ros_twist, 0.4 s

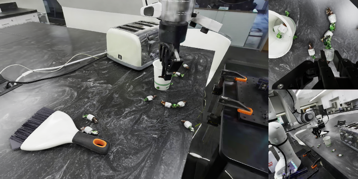R 398 144 126, -1 -1 -100, -59 81 -1, 20. Camera 305 581 385, 35 -73 -59, -90 -43 0

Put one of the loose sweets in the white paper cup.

twist: {linear: {x: 0.048, y: -0.099, z: 0.030}, angular: {x: -0.01, y: 0.00, z: 0.08}}
gripper: {position: 0.000}
